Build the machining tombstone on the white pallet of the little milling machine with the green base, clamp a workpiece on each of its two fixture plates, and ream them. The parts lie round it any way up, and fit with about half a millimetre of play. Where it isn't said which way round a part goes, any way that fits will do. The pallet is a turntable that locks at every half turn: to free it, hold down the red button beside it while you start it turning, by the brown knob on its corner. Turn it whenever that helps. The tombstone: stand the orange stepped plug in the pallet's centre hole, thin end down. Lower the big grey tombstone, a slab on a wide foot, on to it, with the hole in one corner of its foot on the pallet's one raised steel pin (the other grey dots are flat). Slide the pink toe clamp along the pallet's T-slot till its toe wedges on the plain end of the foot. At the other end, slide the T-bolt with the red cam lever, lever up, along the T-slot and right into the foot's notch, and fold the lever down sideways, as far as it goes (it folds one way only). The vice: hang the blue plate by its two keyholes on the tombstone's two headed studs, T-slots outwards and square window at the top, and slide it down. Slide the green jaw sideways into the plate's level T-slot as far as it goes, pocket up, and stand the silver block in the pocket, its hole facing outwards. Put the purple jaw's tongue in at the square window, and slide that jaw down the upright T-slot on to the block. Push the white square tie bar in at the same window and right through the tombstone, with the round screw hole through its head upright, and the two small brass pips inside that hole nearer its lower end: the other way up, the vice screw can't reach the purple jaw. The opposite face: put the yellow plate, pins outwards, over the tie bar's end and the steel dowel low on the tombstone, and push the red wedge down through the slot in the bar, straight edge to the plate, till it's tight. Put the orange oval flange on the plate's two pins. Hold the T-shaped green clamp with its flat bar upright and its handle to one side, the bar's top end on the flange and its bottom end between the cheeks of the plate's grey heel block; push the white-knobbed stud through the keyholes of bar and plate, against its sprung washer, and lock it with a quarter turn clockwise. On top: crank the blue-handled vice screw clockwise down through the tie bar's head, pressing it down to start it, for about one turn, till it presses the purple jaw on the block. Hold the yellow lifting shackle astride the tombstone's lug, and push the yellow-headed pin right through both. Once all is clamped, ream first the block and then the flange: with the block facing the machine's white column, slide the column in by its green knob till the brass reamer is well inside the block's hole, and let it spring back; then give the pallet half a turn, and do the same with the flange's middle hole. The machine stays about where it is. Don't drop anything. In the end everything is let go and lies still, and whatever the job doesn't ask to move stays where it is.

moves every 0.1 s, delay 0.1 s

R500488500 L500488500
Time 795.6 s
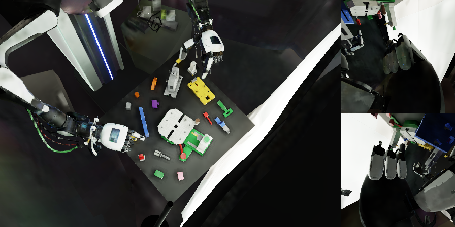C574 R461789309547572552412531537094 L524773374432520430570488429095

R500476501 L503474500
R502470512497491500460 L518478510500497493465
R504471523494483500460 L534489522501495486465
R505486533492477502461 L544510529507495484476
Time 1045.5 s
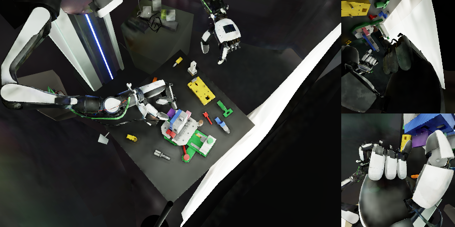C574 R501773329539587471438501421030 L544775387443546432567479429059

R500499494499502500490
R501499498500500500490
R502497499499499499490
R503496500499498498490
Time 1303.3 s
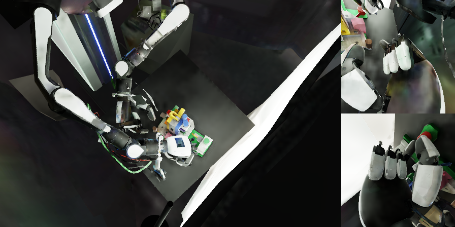C574 R514802290519597517404522481000 L481791319567570475455512412038

L502499498
L501499499
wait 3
R500503500 L503504499
R500505501501499499500 L505507498
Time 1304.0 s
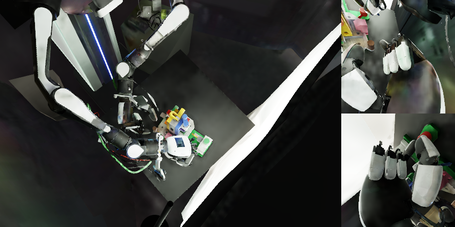C574 R514802289519597517404522482000 L482792318568569475455512411038

R500507501 L506509498500499500500
R499509502 L505510499
R499509503 L504509499
R499508503 L503508498
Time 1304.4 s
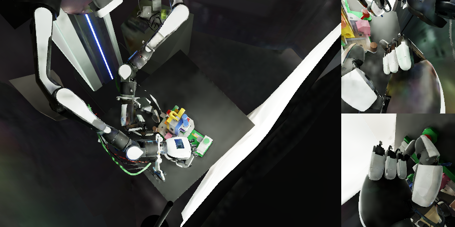C574 R514802289520596517405523482000 L485794318568569476457511411038

R499508502 L503508499
R499509503 L503508499501499500500
R499508503 L502506500
R499506503 L500503500500500500464
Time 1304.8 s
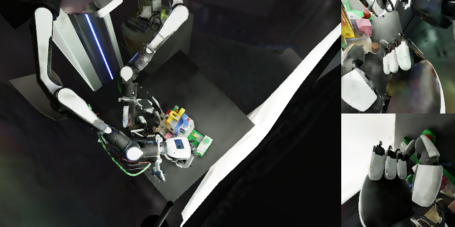C574 R514803289521596517405524482000 L486797317569569476457512410038

R499506504 L498502500500500501464
R499506503 L499502500500500501480
R499506504 L499501500500500500489
R499506504 L499501501501500500489
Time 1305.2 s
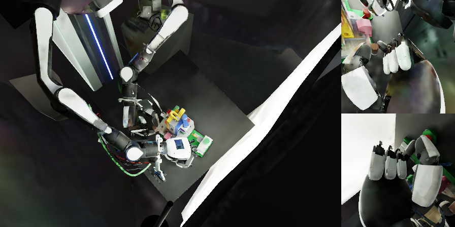C574 R514803289522596518405525482000 L486797317568569476457511410015

R499505503 L499501501501500500489
R498505502
R498505502
R498504501
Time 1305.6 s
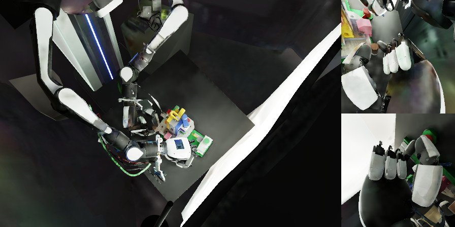C574 R514803289522596518405525482000 L486797317568569477457512410015

R498504501
R498504501
R498504501
R498504501
R498504501
R498504501 L500500502500501500490
R498504501 L499500504500502500490
R498504501 L498501507500503500490
R498504501 L498500508500504500490
R498504501 L499500505500503500490
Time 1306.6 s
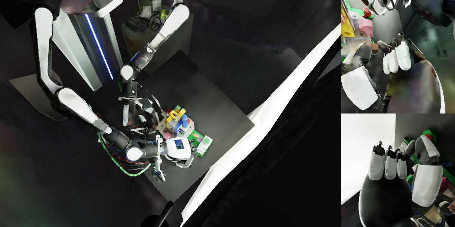C574 R514803289522596518405525482000 L486797319568569475456512411015

R498504501 L499500505500503500490
R498504501 L499500506500503500490
R498504501 L498501505500503500490
R498504501 L499500502
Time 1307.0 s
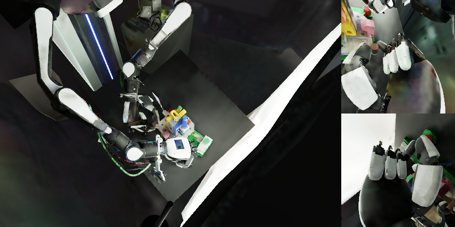C574 R514803289522596518405525482000 L486797321567569473453512412015

R498504501
R498504501
R498504501
R498504501
R498504501
R498504501
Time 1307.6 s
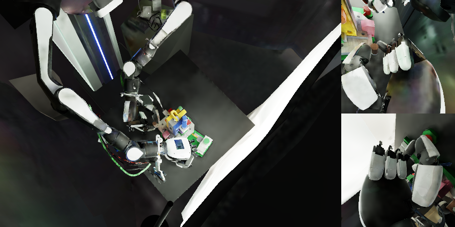C574 R514803289522596518405525482000 L486797321567569473452512413015

R498504501
R498493501
R498483501
R490472501505502498540 L500500503500501500490
R482463498509503494540 L500500506500503500490
R484470493507503494540 L500500505
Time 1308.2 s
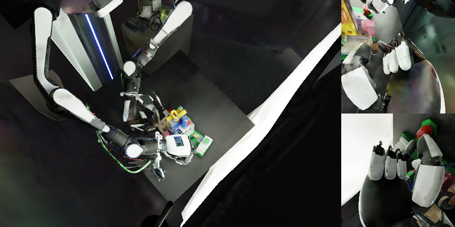C574 R512799293521595524405525483018 L486797322567569472451512414015

R476476490509506495540 L501500508500502500490
R468480494513508496530 L501500511500502501490
R475485496509505498520 L501500509
R472487494509506499512 L503500511500502500490
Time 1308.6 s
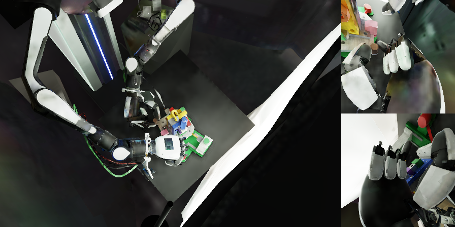C574 R504793292527590534405531493048 L487797325566569470449512415015

R468486497514508498509 L504500515500503500490
R461487500516510498507 L507500519500500500490
R458487495515511499505 L509500520500497500490
R458486495515512500505 L511500519500496500490
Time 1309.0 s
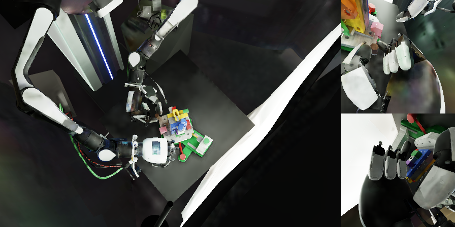C574 R493791294532582548405531509053 L489797330566569469448512415015

R459486496514512500500 L513500519500496500490
R459486497514512501500 L514500517500497500490
R458487498513512502500 L516500516
R459486497512513502500 L515500513500501500490
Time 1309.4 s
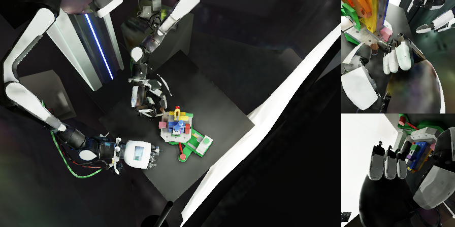C574 R478788295538571559408525530054 L494797337567568472452511413015

R459486498513514502500 L515500511500502500490
R459486498511514503500 L510500508
R459486498510514503500 L506500505501501500490
R472487497506510502500 L502500503
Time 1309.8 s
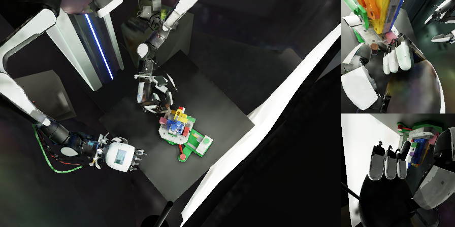C574 R464786296547561564414514549054 L499797340567568471451511414015

R475488497503507503500 L500501502
R478487498503507502500 L498501502
R479488499503507502500 L497501502
R482489498502506501500 L498501502
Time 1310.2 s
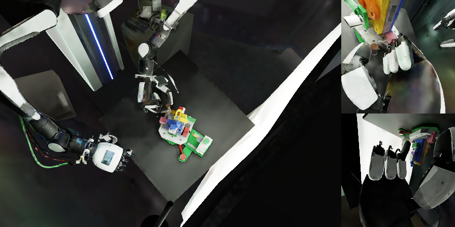C574 R454784297550559563419506558054 L499797340567568470450512414015

R489490497501504500500 L498501502
R492491498500503500500 L497501502
R493491498500502500500 L498501501
R492492498500502501500 L497501502
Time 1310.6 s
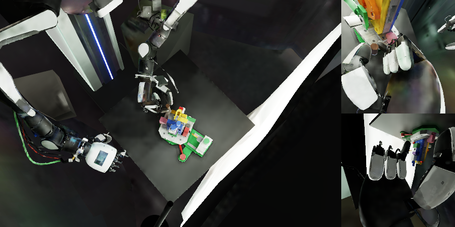C574 R449782297552559562422502563054 L499797340567568470450512414015

R493492497 L498501502
R494492498499502500500 L498501502
R493492499 L498501502
R495492499499502500500 L498501502
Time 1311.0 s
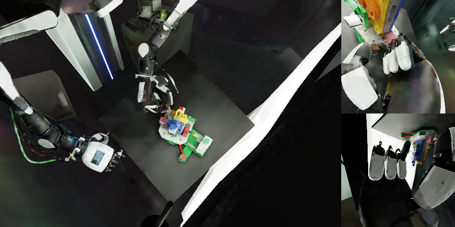C574 R446782297551560562423501564054 L499797340567568470450512414015

R498493498 L497501502
R501493497 L497501502
R501494497 L498501502
R502494497 L498501502
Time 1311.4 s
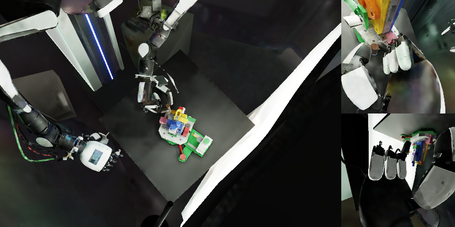C574 R445781297551561561423500564054 L499797340567568470450512414015

R502494497 L498501502
R502495498 L497501502
R501497499 L498501502
L498501502
L498501502
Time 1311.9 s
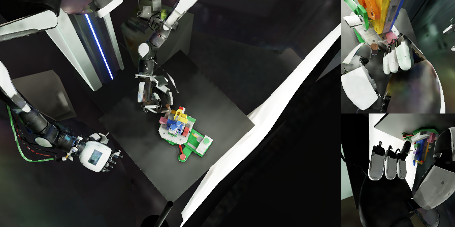C574 R445780297552561560424501565054 L499797340567568470450512414015

L498501502
L498500501500500501522
L500500500500500500522
L500500500500500500515
L503499499500499500511
